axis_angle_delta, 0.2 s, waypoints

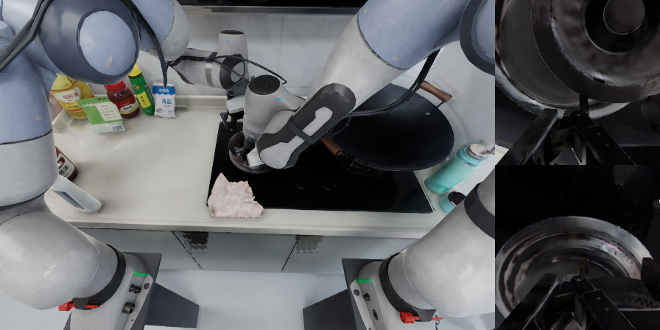R 390 -5 49, 14 5 -99, -38 93 0, 52. L 525 48 53, -16 -5 -99, -39 92 2, 52. Camera -102 -3 687, 59 3 -81, 3 -100 -1

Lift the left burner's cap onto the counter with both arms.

right position: -0.2 7.0 1.0; rotation: -0.01 0.83 -0.55 0.6
left position: -3.2 5.9 1.0; rotation: -0.37 -0.48 -0.79 1.8; gripper: 5.2
